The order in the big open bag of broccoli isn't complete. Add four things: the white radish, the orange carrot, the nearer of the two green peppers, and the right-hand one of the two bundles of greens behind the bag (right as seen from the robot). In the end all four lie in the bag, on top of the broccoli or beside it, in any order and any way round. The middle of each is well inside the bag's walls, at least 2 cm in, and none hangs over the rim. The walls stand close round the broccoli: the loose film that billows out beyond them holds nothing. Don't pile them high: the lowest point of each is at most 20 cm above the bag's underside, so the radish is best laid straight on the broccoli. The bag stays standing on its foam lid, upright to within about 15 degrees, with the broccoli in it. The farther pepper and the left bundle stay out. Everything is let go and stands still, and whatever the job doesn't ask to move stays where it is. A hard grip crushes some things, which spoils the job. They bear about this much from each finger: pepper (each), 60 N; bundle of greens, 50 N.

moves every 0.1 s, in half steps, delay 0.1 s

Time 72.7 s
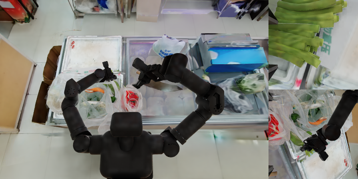C570 R500696341442579520533500594105e595668296 L445795383493598520594500533074e402706311

L500504502
L500504502
L498506502
L498506500
L498506500
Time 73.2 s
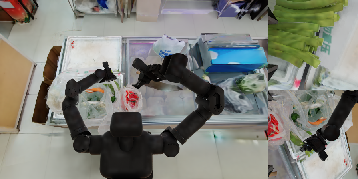C570 R500696341442579520533500594105e595668296 L445796383493598520594500533074e402707311

L498506500
L498508502
L498508500
L498508500
L498506500
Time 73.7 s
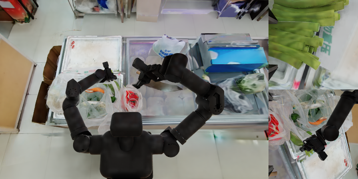C570 R500696341442579520533500594105e595668296 L445798384493598520594500533074e403708311

L498506500
L500506502
L498508502
L498508500
L498508500
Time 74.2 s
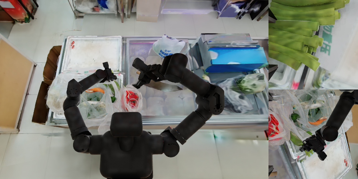C570 R500696341442579520533500594105e595668296 L445799384493598520594500533074e404708312

L498506500
L498506500
L498508500
L500506500
L500506500
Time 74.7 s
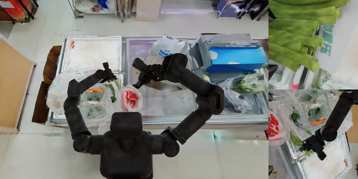C570 R500696341442579520533500594105e595668296 L445801384493598520594500533074e404709312

L498506500
L498506500
L498506500
L498506502
L498504500
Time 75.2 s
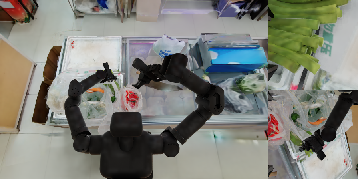C570 R500696341442579520533500594105e595668296 L445802385493598520594500533074e405710312

hold
hold
hold
L498500500500498500460
L498500500500498500460
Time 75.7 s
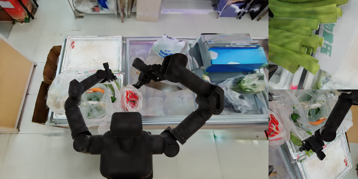C570 R500696341442579520533500594105e595668296 L445803385493598520594500533070e405710312

L500502498500498500460
L500502498500500500460
L500502498500500500460
L500502498498500500460
L505488518
